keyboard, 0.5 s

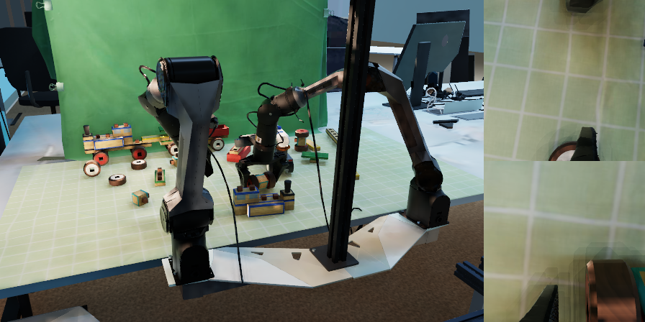R 52 467 1050, -10 98 15, 88 1 47, 99. L -94 373 932, 44 85 30, 45 8 -89, 52. Camera 499, 0 36 93, 100 0 0

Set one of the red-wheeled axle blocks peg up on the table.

-
